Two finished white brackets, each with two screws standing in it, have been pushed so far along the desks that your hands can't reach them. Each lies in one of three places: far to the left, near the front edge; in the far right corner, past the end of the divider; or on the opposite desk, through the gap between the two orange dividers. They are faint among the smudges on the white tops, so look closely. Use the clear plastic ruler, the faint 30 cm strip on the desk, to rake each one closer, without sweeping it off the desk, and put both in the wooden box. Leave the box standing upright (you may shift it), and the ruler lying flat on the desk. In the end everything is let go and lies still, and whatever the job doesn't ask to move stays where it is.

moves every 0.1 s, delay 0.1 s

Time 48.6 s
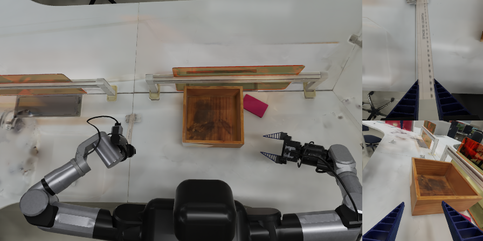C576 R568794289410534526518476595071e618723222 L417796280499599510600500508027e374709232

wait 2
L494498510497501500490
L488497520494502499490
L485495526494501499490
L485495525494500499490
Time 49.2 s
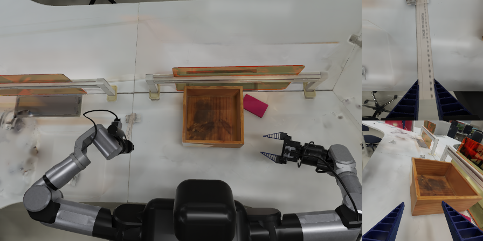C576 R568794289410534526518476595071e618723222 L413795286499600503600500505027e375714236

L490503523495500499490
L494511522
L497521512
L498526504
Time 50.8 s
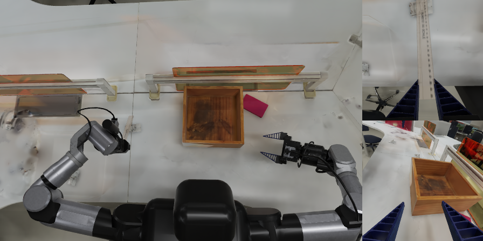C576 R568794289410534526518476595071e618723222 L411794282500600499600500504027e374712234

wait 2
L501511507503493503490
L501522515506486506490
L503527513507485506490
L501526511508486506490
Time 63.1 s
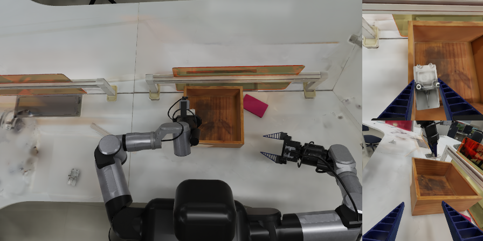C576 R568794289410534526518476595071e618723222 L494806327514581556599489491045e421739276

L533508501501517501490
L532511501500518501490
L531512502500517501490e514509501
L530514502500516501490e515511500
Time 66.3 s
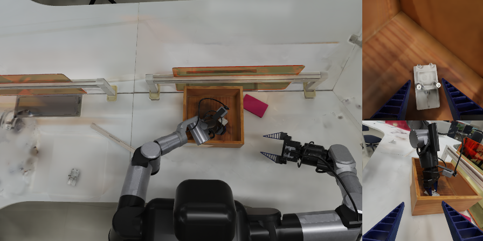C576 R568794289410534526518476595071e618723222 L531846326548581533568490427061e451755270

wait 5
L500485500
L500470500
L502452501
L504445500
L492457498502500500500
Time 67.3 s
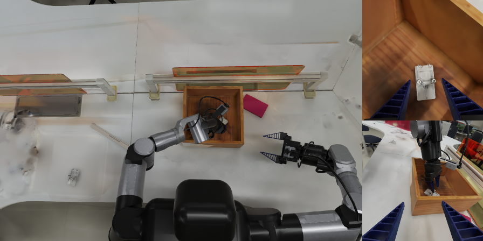C576 R568794289410534526518476595071e618723222 L530830326547582533568490428061e443749274

L479473493502498501500
L470483490502497502500
L472483489502498502500
L471484489503498502500
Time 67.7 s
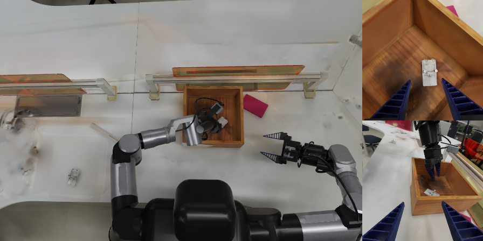C576 R568794289410534526518476595071e618723222 L519821323543582537572494431061e431744276

L471484490504498502500e469499493
L471486489504498502500e470501491
L471486490504497502500
L470487490505497502500
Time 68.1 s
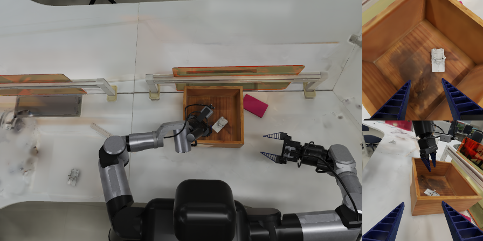C576 R568794289410534526518476595071e618723222 L506816320539581544575500434061e419742274

L470488490505497502500
L469490489505497502500
L469489490506497502500
L468491489506498502500
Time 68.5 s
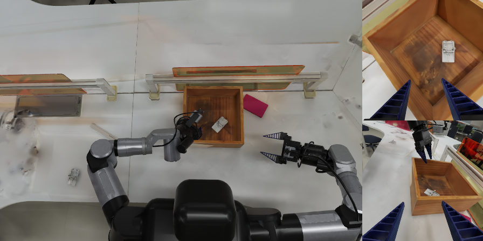C576 R568794289410534526518476595071e618723222 L494812318535579551578507437061e409741270

L468492489506498502500
L467495488506497503500e475503480
L468495488506497503500e476505478
L468495488507497502505
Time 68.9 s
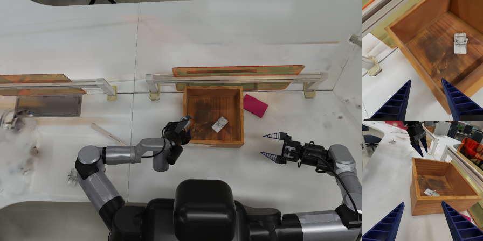C576 R568794289410534526518476595071e618723222 L481810314530575560580515441061e398740264

L467495489507497501505
L467498487506497502500
L467498488506497502500
L468499487507497501500
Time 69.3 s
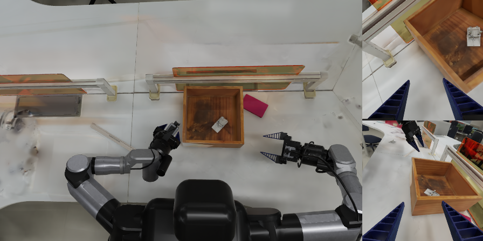C576 R568794289410534526518476595071e618723222 L465808310524568569582524448065e388739253

L467500487507497501500
L467502485506497502500
L467501487506497502500
L468503486505497501500
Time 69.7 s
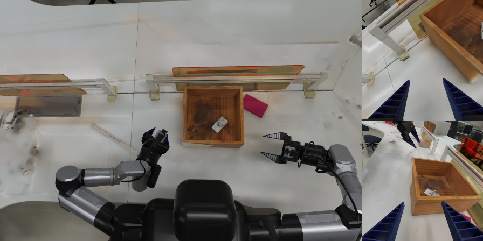C576 R568794289410534526518476595071e618723222 L451807307520560577584531455065e380737242

L467503486506497501500e486493468
L467504486506497501505e488493469
L466504486505497501505
L465504487505497502500
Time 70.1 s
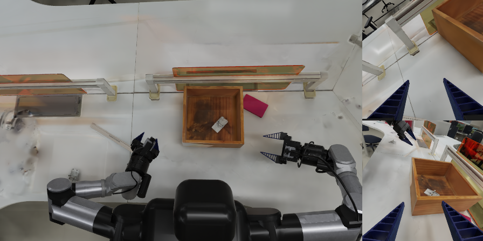C576 R568794289410534526518476595071e618723222 L438808302517553583585535461069e374734231

L465506486505497502500
L466507486505497501500
L466507486504497501500
L466507486504498501500
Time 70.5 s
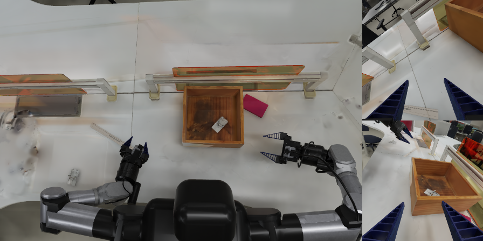C576 R568794289410534526518476595071e618723222 L424810297513546588587538468069e372729224

L466506486504498501500
L465508485503497501505
L466507486503497501505
L467508486503498501500
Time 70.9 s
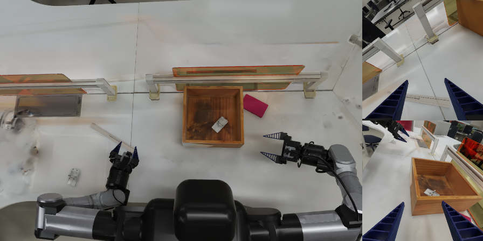C576 R568794289410534526518476595071e618723222 L411813292510541591588539473073e371726220

L467508486502498501500e499498488
L466509486502497501500e499498488
L466507487502497500500
L468508486
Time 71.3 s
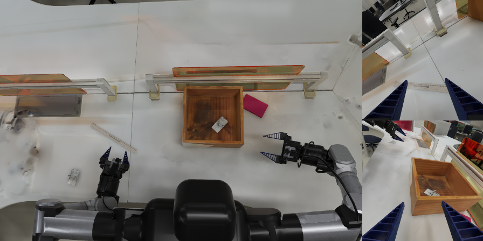C576 R568794289410534526518476595071e618723222 L398816287507538592589539477073e370726216

L468509485500498500500
L467509486
L468509486499498500500
L468510485498498499500
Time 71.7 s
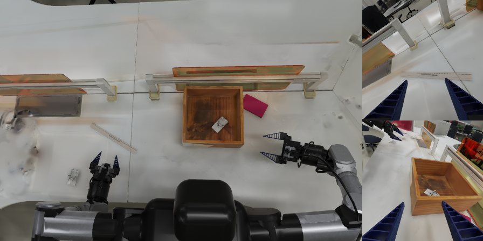C576 R568794289410534526518476595071e618723222 L385820281504539592590538479073e370726214

L470510485498498499500
L469510485497498499500
L470510486496499498500
L469511485495499499500
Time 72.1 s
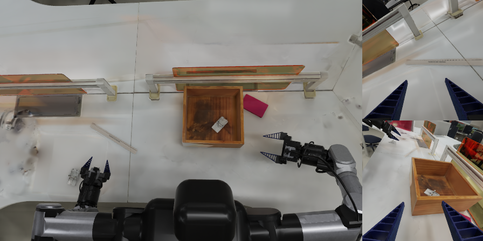C576 R568794289410534526518476595071e618723222 L372824276503543590592534480073e370726213

L469511485494499499500
L470511484493499499500
L469510485492498499500
L469511485491498498500
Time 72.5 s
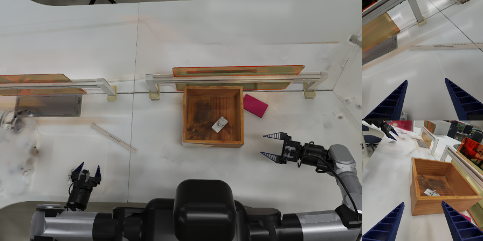C576 R568794289410534526518476595071e618723222 L360829269502552585593529480073e370726213

L470511486491499498500
L470510486490499499500
L470510486489499498500
L470510486487499498500
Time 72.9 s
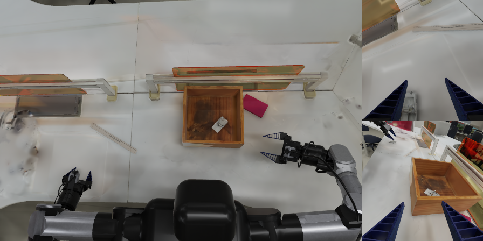C576 R568794289410534526518476595071e618723222 L348835263503565576595522478073e370725214

L472509487488500499500
L481505493492500499500
L487504496495500500500
L491504496495500499500
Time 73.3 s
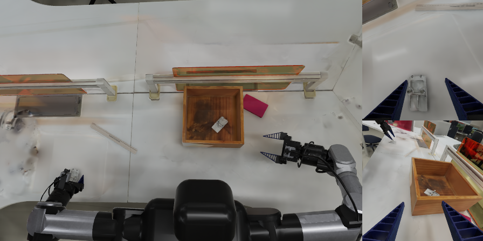C576 R568794289410534526518476595071e618723222 L339838259503574567595518476073e370726215

L490503495494500499500
L490503496495500499500
L494501499
L495502499497500500500
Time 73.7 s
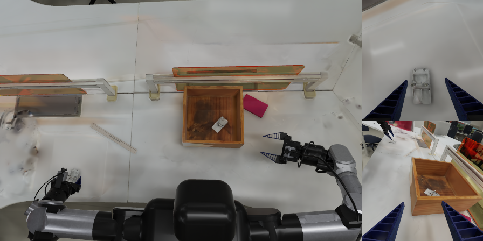C576 R568794289410534526518476595071e618723222 L336839257504579561596515476073e371726216

L495502498496500499500
L494501498497500500500
L494502498497500500500
L495503498496500499500
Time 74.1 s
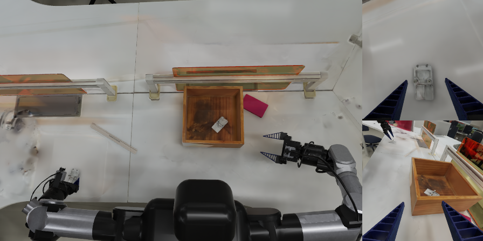C576 R568794289410534526518476595071e618723222 L334840255504582557596512475073e371727217

L494502498496500499500
L495501499
L498500500
hold
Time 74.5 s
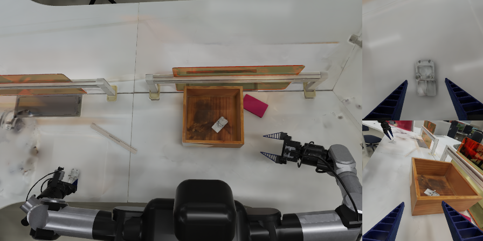C576 R568794289410534526518476595071e618723222 L332841254504584554596511475073e371728218

hold
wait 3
L500504503
L499508504
L499510504
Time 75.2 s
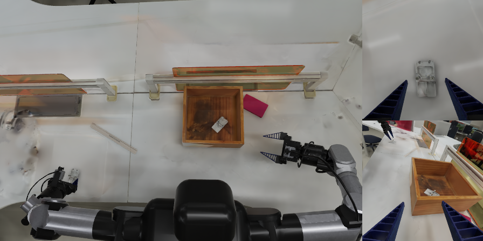C576 R568794289410534526518476595071e618723222 L332843255505584554596511475073e371730218

L498510504499499501500
L499510504
L499510505
L498511504500499500500
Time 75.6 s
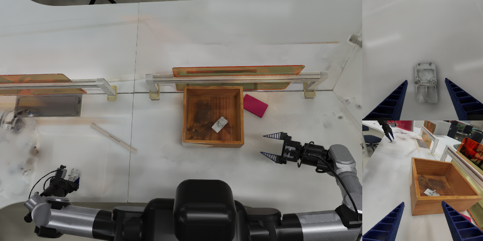C576 R568794289410534526518476595071e618723222 L332847256504585553596511476073e372734219

L498510504
L499505502500499500460
L499501501500499500460
L499500500500500500460
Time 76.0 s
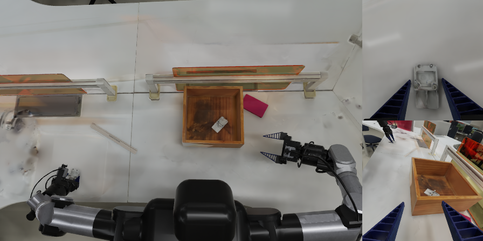C576 R568794289410534526518476595071e618723222 L331849258503584554597511477044e373738219

L499500500500500500460
L499500500500500500460
L500500500500500500460
L500490500
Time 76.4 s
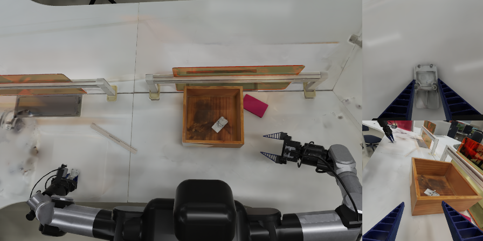C576 R568794289410534526518476595071e618723222 L331849257503584554597511477044e373736219

L500480500
L494464509
L492455517
L493470512
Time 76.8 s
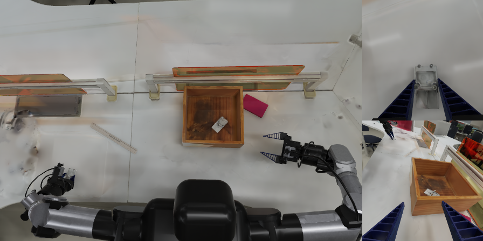C576 R568794289410534526518476595071e618723222 L330839259503585553597511477044e371729220

L499492504
L503502499
hold
hold
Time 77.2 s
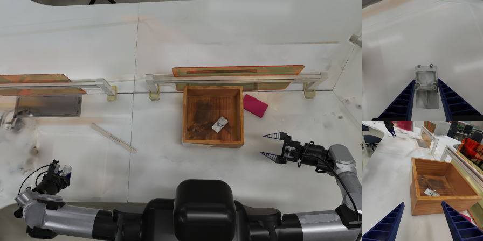C576 R568794289410534526518476595071e618723222 L329834261503584554597511477044e371723220

L512504508503501499490
L523508516506502499490
L530509519507503498490
L531509518506503497490
L530507519505503497490
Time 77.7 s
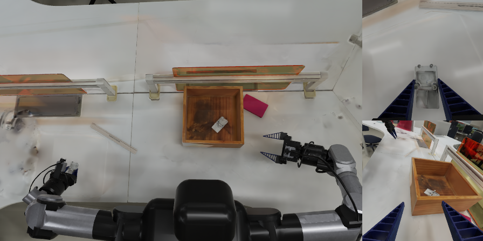C576 R568794289410534526518476595071e618723222 L339837268507579560596511474044e371724220

L531506519505502498490
L531503520505502498490
L532503519505502498490
L530501519505502499490
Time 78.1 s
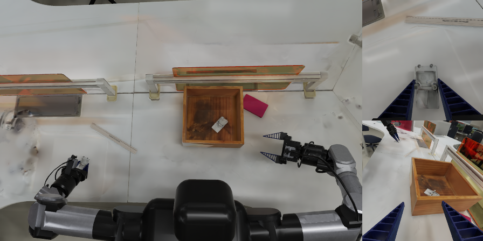C576 R568794289410534526518476595071e618723222 L352839275511575565595511471044e371724221

L532500518504502498490
L532499517503502498490
L531497518503502499490
L532496519503502499490
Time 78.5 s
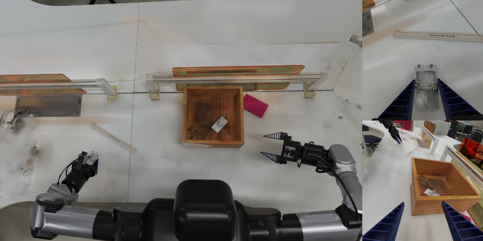C576 R568794289410534526518476595071e618723222 L365839281514572568594511468044e371724221

L532495519503502499490
L532494519503502499490
L532494518
L532493518502501499490
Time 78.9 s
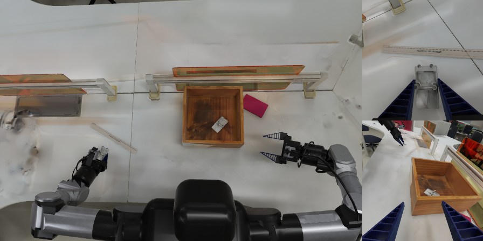C576 R568794289410534526518476595071e618723222 L377838288516570570593512466044e371723222

L533492518
L533491517501502499490
L533490517
L531489517
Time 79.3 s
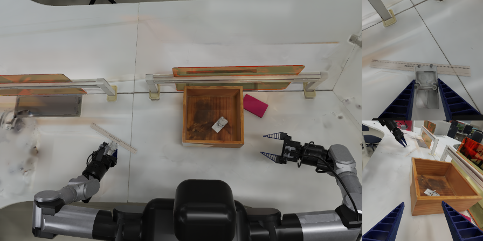C576 R568794289410534526518476595071e618723222 L390835294518569570593512464044e371722223

L533489517501501499490
L533489517
L533490515500502499490
L534489515
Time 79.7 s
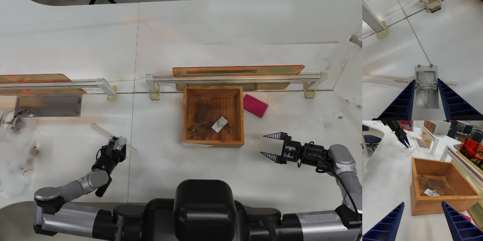C576 R568794289410534526518476595071e618723222 L403831300519569570592512463044e372722227

L533488515499501500490
L534488515
L534487515499501500490e503504511
L533488514
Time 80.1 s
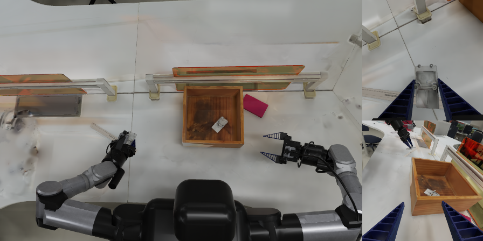C576 R568794289410534526518476595071e618723222 L416827304519571568592512462044e373722232

L533486515499501499490
L533487514
L532486514499502500490
L533487513498502501490
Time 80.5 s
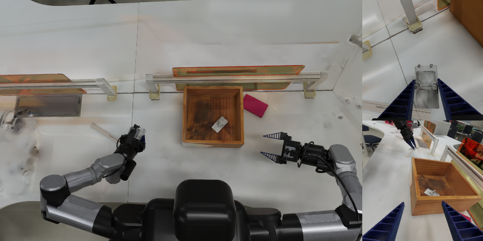C576 R568794289410534526518476595071e618723222 L427823309520572567591511461044e375724237

L532486514
L533487514498501500490
L532487513497501500490
L532486514498502501490
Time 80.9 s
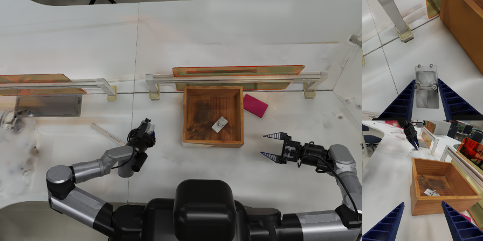C576 R568794289410534526518476595071e618723222 L440818313520575564591511459044e379725246

L532486513
L532487514498501500490e515508521
L531487514497501501490
L531486516498500501490
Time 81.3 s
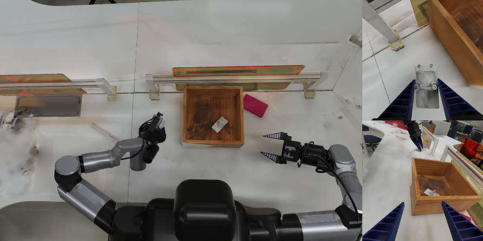C576 R568794289410534526518476595071e618723222 L455813318520578559590510457044e387727256

L532486515498501501490
L532487515498501500490
L531488515498501500490
L531489515498501501490
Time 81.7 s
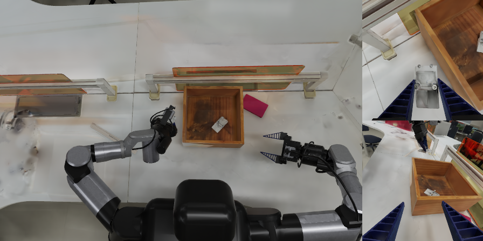C576 R568794289410534526518476595071e618723222 L468809322520581556589509455044e397728266

L531489515498501501490
L532491514497501501490
L532493514497501501490e529507517
L533495515498502501490e530509515
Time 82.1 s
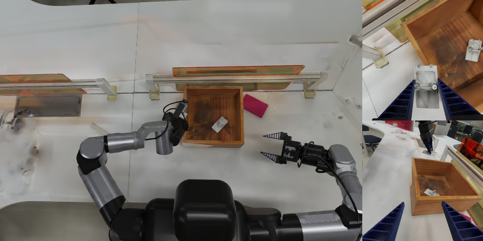C576 R568794289410534526518476595071e618723222 L482806327519583552587509452044e409728273

L533497513497501500490
L531500513497502501490
L532502514498502501490
L530509513499502501490
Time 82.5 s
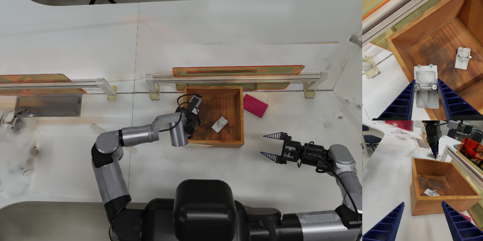C576 R568794289410534526518476595071e618723222 L495806331520586547585509448044e422731278

L529514511499503500490
L524521509499504501490
L522524509500504501490
L517529507501504500490
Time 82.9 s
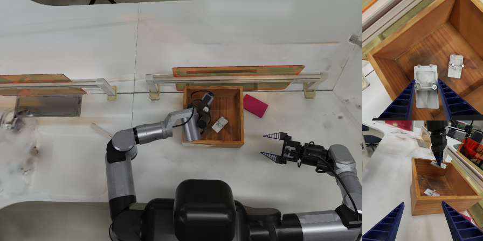C576 R568794289410534526518476595071e618723222 L506812333522586546582509444044e433735279

L512532505502504500490e515524495
L507535503502504501490
L508535501502503500490
L503535502
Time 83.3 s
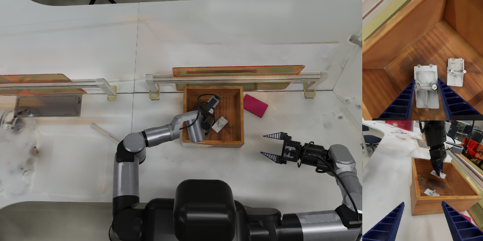C576 R568794289410534526518476595071e618723222 L512826335526584547578511438044e440744277

L500533500
L498523501
L499515501
L499512501
